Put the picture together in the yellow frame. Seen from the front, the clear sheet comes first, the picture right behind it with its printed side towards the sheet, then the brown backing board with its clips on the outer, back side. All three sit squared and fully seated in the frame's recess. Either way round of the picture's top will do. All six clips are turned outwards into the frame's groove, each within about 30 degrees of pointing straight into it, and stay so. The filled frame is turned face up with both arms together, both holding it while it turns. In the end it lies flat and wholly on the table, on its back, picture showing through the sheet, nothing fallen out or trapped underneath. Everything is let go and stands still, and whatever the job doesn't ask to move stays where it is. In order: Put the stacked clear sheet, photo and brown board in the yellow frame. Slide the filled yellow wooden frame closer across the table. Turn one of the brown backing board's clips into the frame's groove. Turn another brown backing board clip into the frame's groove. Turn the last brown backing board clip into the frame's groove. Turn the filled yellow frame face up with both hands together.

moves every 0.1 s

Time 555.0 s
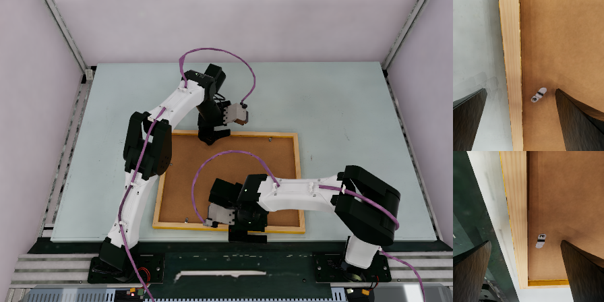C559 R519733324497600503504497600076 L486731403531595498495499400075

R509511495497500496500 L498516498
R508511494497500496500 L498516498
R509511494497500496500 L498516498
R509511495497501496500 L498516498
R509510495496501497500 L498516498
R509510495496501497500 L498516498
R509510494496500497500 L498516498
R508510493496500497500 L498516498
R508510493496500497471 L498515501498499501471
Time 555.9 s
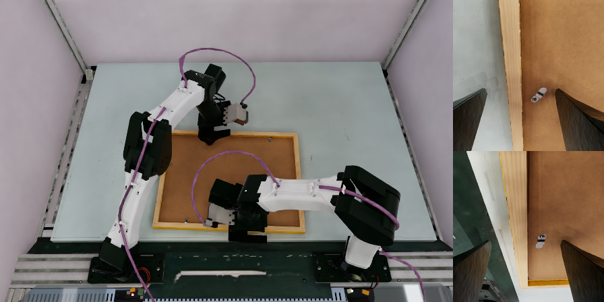C559 R519733324497600505504496600073 L486731403531595497495499400072

R508509493496500497471 L498514504498499501471
R508508490495500497477 L498513508499499501478
R508507486493500497469 L498512511501500501470
R509506485492501497470 L497510512502500501471
R509506484492501497466 L496510513503500501466
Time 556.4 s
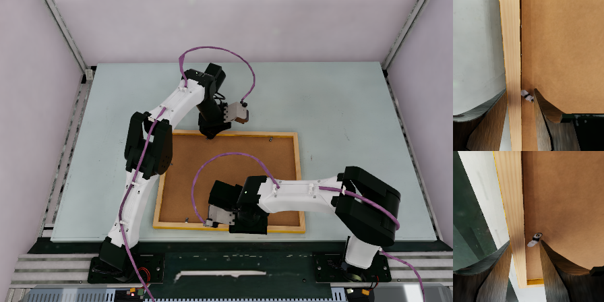C559 R519733325498600508505492600028 L487731404533594497496498400022

R507504486492500498478 L495511507501501502479
R506504487492499498481 L494512503499501503490
R507504489493498498483 L494512501499501503493
R506505493495498498493 L494512501498500503493
R506505493495498498493 L493512501498500503493
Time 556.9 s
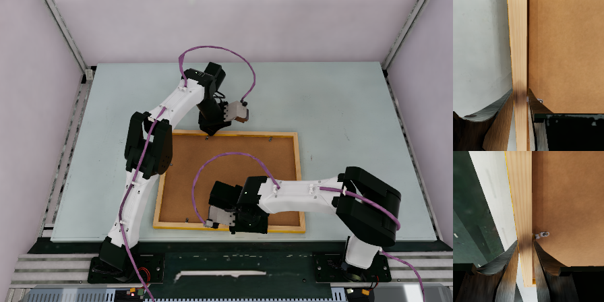C559 R520732323498600505506495600014 L487731405533594498496499400014

R506505493495498498493 L493512500498500503490
R506505493495498498490 L493512501498500503490
R506505493495498498490 L493512501498500503490
R506505493495498498490 L493512500498500503490
R506505493495498498490 L494512501498500503490
R506505493495499498490 L494512501499500503490
R506505493495499498490 L493512501498500503490
R506505493495499498490 L493512501499500503490
R506505493495499498490 L493512500498500503490
R506505493495499498490 L493512500498500503490
R506505493495499498490 L493512501498500503490
R506505493495499498490 L493512500498500503490
R506505493495499498490 L493512501498500503490
R506505493495499498490 L494512501499500503490
R506505493495499498514 L494512501499500503514
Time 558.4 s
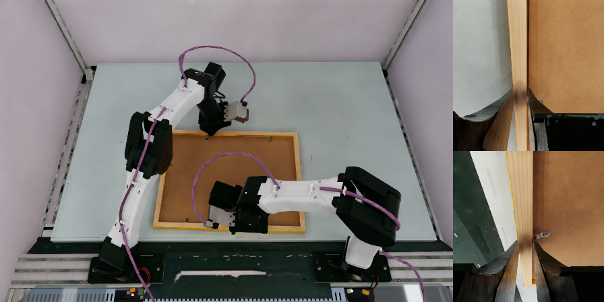C559 R520732323498600505505495600014 L487731405533594498496499400014

R506505493496499498513 L494512501499500503513
R506505493495499498512 L493512500498500503512
R506505497498499498500 L493512499498500503500
R506505498499499497500 L493512498498500503500
R506505498499499497500 L493512499498500503500
R506505498499499497500 L493512498497500503500
R506499499499499497529 L493505497497500503530
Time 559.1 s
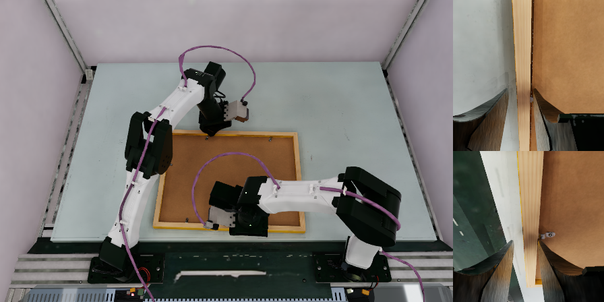C559 R520732322497600501505499600029 L487731406533594499495501400030

R507494499499500497529 L493498498497500503530
R503488501500500498521 L483487498497500503525
R498481503500499500500 L472477498497500503505
R493475504501499502500 L464466500
R490474506501499504500 L468466503
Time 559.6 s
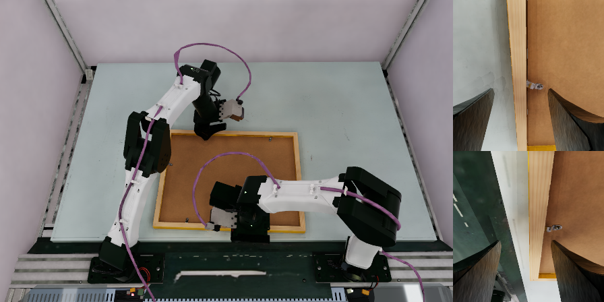C559 R521731321500600499505501600054 L481729406531595495496496400059

R475477508502499510500 L467462508506501495500
R465481508503499515500 L467460510511503489500
R466482508502500514500 L476463507511503489500
R459485508502500517500 L476458513517504485500
R452486510502500519500 L479459517522505482500
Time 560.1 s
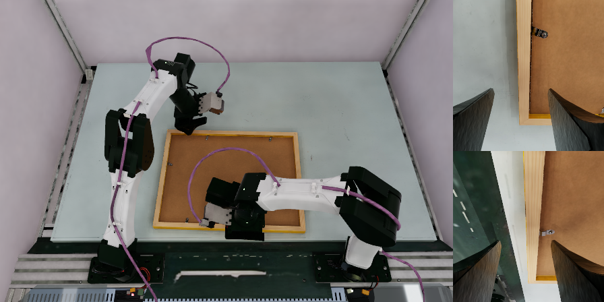C559 R515729322493600500505501600054 L469723407538592499496501400059

R457495509502500517491 L476465511524507481500
R464503508502500514491 L473464511527507480500
R474511506502500510488 L472461513531507480500
R481516504501501508494 L475460511533508481500
R487512502501501506460 L478462505534509483500
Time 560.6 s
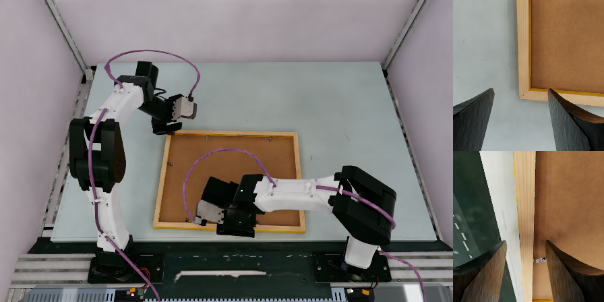C559 R508732323483599501505499600041 L457719405554583514495520402059

R488506502500500505460 L480463500535510485500
R489505499499500505470 L481465495536510487500
R490504499499500504487 L481465492537509488500
R491504499499500504487 L482466488538509490500
R491504499499500504487 L483467485538509492500
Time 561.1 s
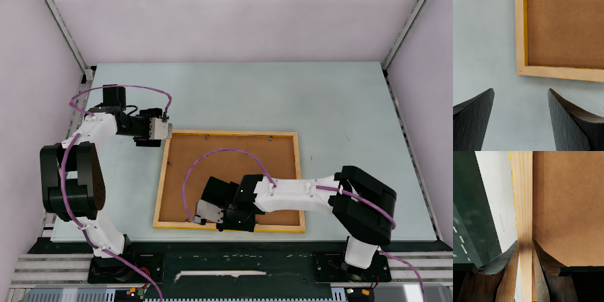C559 R508732324482598503505498600014 L446714396567565536494553415059

R491504499499500504490 L488472484538509493500
R491504499499500504490 L491476484538509494500
R491504499499500504490 L495482488535509494500
R491504499499500504490 L497486492533508493500
R493495511498499504490 L499486499530507494500
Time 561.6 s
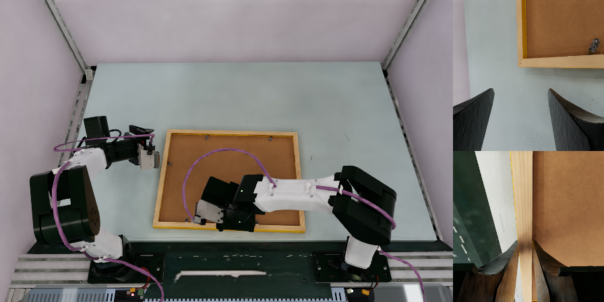C559 R508732324482598503505498600014 L442715388574546549495576436059

R494486523497499504490 L501487501527507494500
R494482527496499504490 L501484504523506495500
R495474537497499503490 L501487505520505495500
R495466541497499504490 L501494502517505495500
R495464535498498504490 L501498500513504496500
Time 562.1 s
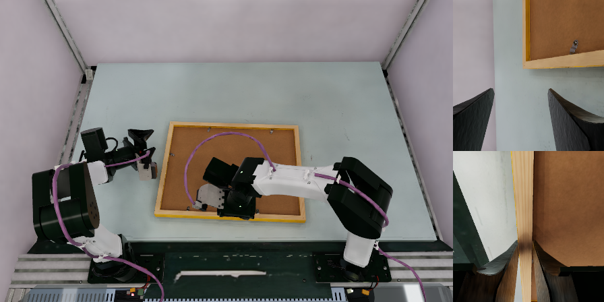C559 R508729333483598497506504600014 L442715388579531553496588453059

R497462537498497504490 L500499500512504496500
R498460539499496504490 L500497500512503496500
R497462537500496504490 L499497499511503496500
R498460542501496504490 L500499498510502495500
R499459544502496504490 L499497499510502495500
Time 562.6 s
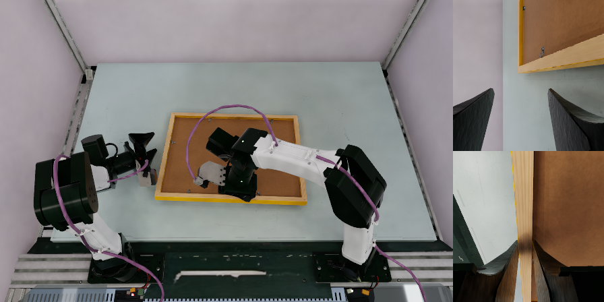C559 R509721343482598489505512599014 L442718387581523553498593463059

R499460541503496504490 L499496499509502495500
R500458544504497504490 L499494499507501497500
R502458542504497504490 L499490500505501498500
R501460538504497504490 L499491499503501498500
R501462537505497504490 L499494498
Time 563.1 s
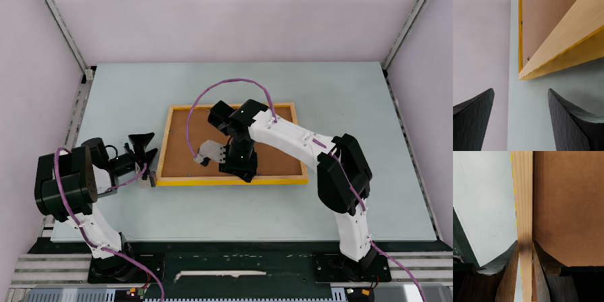C559 R510713354484597485502516599014 L442718387583518553501594467059

R500463533505499505490 L498495498
R500464531505500505490 L498496499
R502468528506499504490 L498496499
R503472522506499503490 L498496499
R504477519506498503490 L498496499
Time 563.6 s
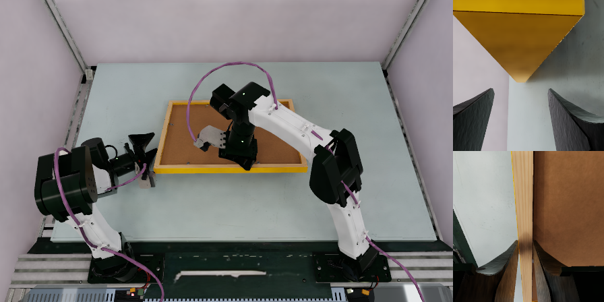C559 R509708360481597483502518598015 L443717387583518553501594467059

R504480517506499503490 L498496499
R503484515507499503490 L498496499
R502486512507499503490 L498496499
R501488510507499503490 L498496499
R501490508507500503490 L498496499
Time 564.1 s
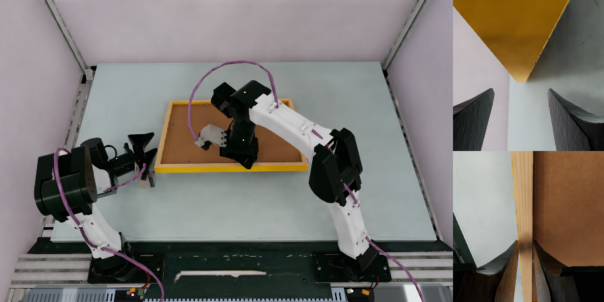C559 R510708361481597482501518598015 L442717387583517553501595467059

R501489508507500503490 L499497499
R501486508507500503490 L500498499
R500481508507500504490 L500498499
R500481508507500504490
R500481508507500504490
R500481508507500504490
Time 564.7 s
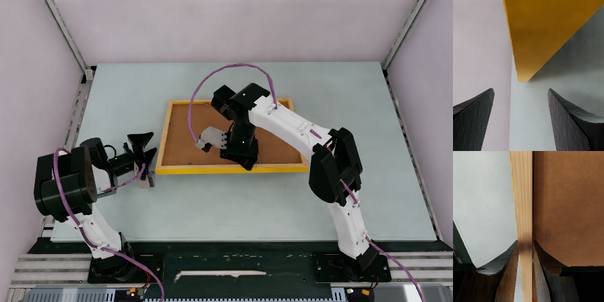C559 R510711361482597482501518598014 L442717387583517553501595468059

R500480507507500504490
R500480507507500504490
R500480507506500504490
R500480507506500504490
R500480507506500504490 L500498500
R500480507506500504490 L500498500
R500480507506500504490 L500498500
R500500500500500500490 L500500500
R500500500
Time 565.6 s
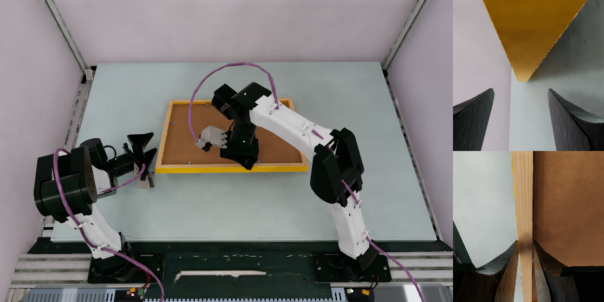C559 R510710361481597483501517599015 L442717387583517553501595468059

R500503500
R500503500
R500503500
R500503500 L500501500
R500503500 L500500500
R500503500
R500503500
R500503500
R500503500
R500503500
R500503500
R500503500
R500502501
R500503500
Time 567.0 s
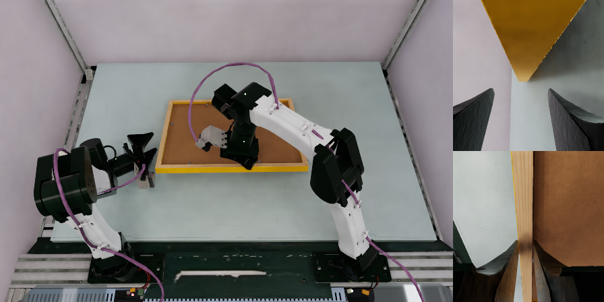C559 R510710361481597483501517599015 L442717387583517553501595469059

R500503500
R499503501
R499503501
R500502501
R500503501
R499502501
R499502501
R500500500
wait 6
L510500498501506499500
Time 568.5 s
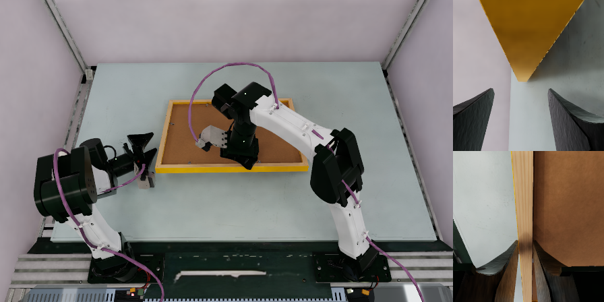C559 R510709361481597483501517599015 L442717387583517553501595468059

L520501496502511497500
L530501494503516495500
L535502495503519494500
L528502497503515495460
L516499500503510497460
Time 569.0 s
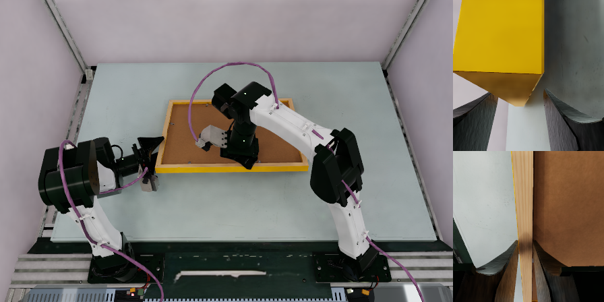C559 R510709361482597483501517599015 L450717384591511540502595469036

L507497502503505499460
L505500502501503499477
L505501502501503499477
L505501502501503499477
L504501502
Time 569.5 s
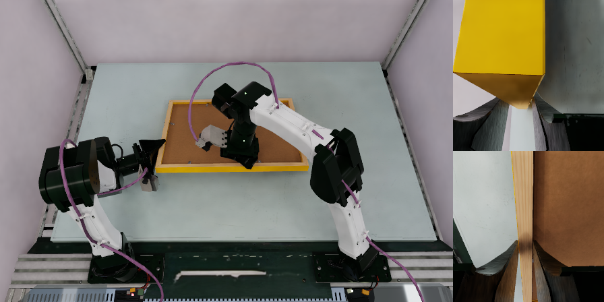C559 R510709361482597483501517599015 L450717385591510539502595470023

L504501502
L504501502
L504501502
R500501499500500500532 L504501502
R500501499500500500532 L504501501
R500501499500500500529 L504501501
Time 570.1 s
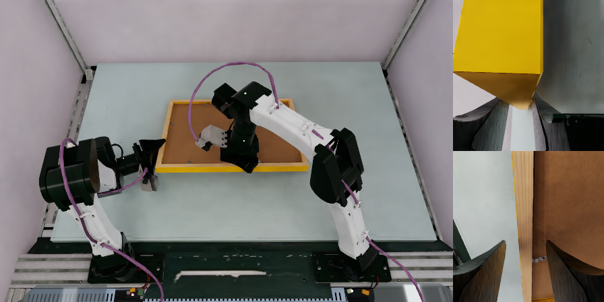C559 R510709361482597483501517599044 L450717385592510539502596471023

L504500501
L504500501
L504500501
L504500501
L504500501
L504500501
L504500501
R501501498 L504500501
R508489502500500501500 L504500501
R516476507 L504500501
R522465511500500503500 L504500501
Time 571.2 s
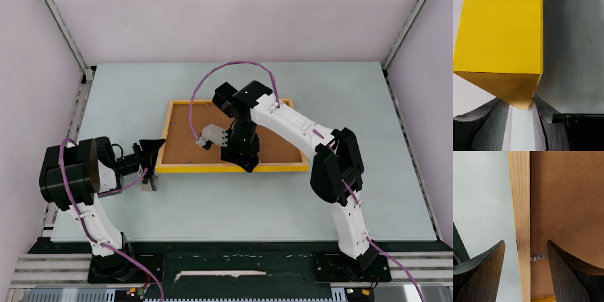C559 R511708363481597484501516599045 L451717385592510539502596471023

R524468524504500510500 L504500501
R523480532506500516500 L503500500
R517491524504499515500 L503500499
R513496527507497518500 L502500498
R508497532510496521500 L502500498
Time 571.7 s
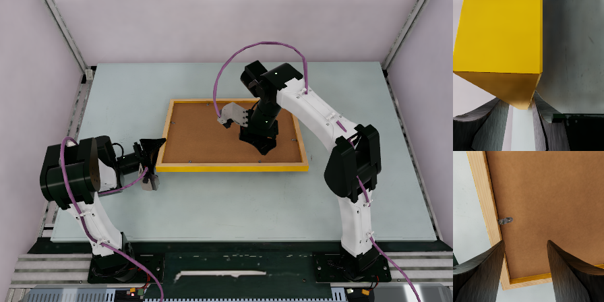C559 R521703374470595490504511599045 L451717386592510538502596472023

R504497526509495519500 L503500498
R509493533513496521505 L503500498
R510490536516496522505 L502500498
R507491528514495519500 L502500498
R512487532517496519500 L502500498
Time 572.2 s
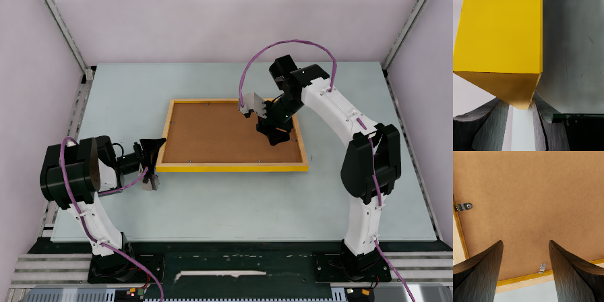C559 R529705385453588501504500600049 L451717386592510538502596472023

R513486534520495519500 L502500498
R510488526517495517500 L503500498
R516485529520495517500 L502500498
R517483531522494517500 L502500498
R512484525519494514500 L502500498
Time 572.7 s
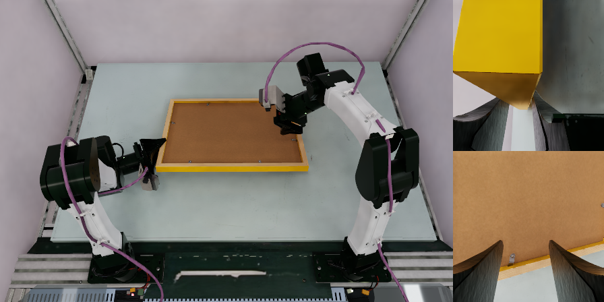C559 R538704394441579516505484599049 L451717386592510538502596472023

R518482526522495514505 L502500498
R520479526525494513505 L502500498
R516482518521494512500 L502500498
R522477521524495511500 L502500498
R524476521527494510500 L502500498
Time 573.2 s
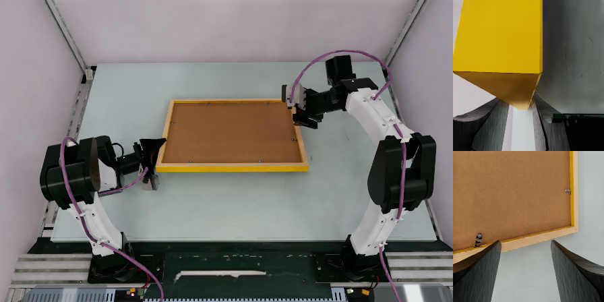C559 R548702401434568531508465593054 L451717386592510538502596472023

R517480515522494508500 L502500498
R523477514525495507500 L502500498
R525474514528494507500 L502500498
R518478509523494506500 L502500498
R524475509526495505505 L502500498
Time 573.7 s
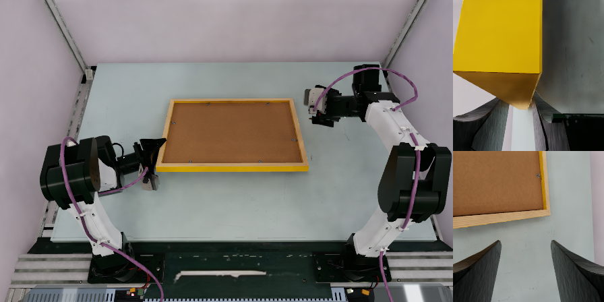C559 R560699405431556545510445583054 L451717386592510538502596472023

R525473508528494503500 L502500498
R529477501531494502505 L502500498
R534478499533495500500 L501500498
R525487497533493500500 L501500498
R516495496532491500500 L501500498
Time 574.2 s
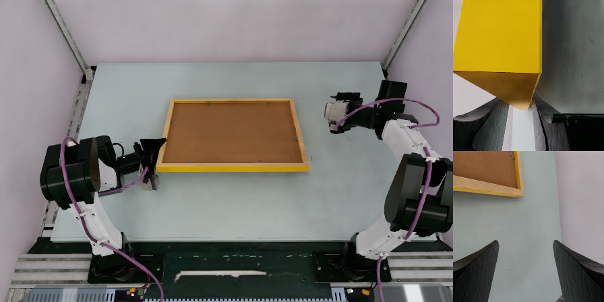C559 R573698404431542559510425565059 L451717386592510538502596472023

R503507497528489501500 L501500498
R495515497524488501500 L501500498
R486519494521488501500 L501500498
R482526491517488502500
R485520491513490502500 L501500498
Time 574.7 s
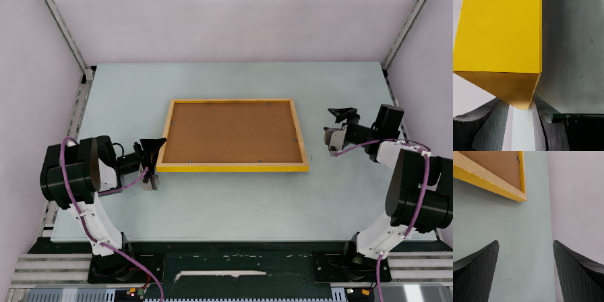C559 R572709400425530559507415552059 L451717386592510538502596472023

R483518488512490502500
R481516484513490502500
R481515483511491502500
R480518477509490503500
R478515475511489503500
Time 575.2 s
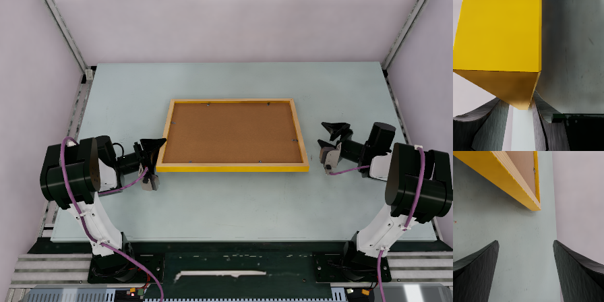C559 R568717394422524558506411545059 L451717385592510538502596472023

R479510477510490502500
R477511474509490502500
R478505476510490502500
R479504475509490502500
R482504478507491502500
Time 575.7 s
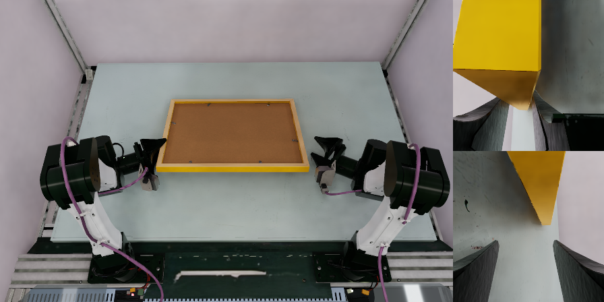C559 R563723385418520554505409541059 L451717385592509537502596472023

R488495489508493501500
R492489498509495500500
R495488502508496499500
R495491501505497500500
R495492501505497499500
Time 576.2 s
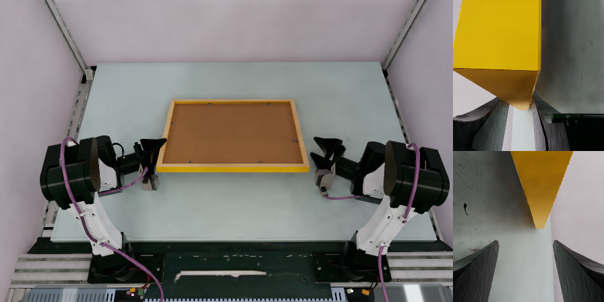C559 R562721385418517554503407535059 L451717385592509537502596471023

R496490503505497499500
R497488504506498499500
R498486506507498498500
R498485507507499498500
R498487507506499498500
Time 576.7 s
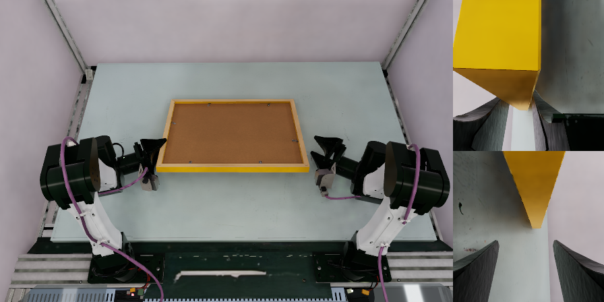C559 R562720385418517554503406533059 L451717385592509537502596471023

R498488506505499498500
R498490506505499499500
R498491505504498499500
R498493505504498499500
R498493505503498499500
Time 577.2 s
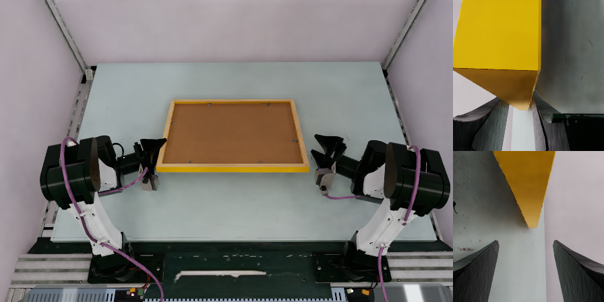C559 R563719386418516555502405532059 L451717385592509537502596471023

R498494504503498499500
R497494504503498499500
R497494503503498499500
R497494503503499500500
R497494503503499499500
R498494503503499500500
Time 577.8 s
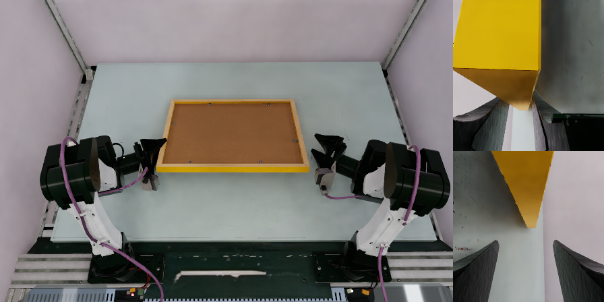C559 R563719386418516555502405531059 L451717385592509537502596471023

R497495503
R497495503
R497496503
R497496502
R497497502
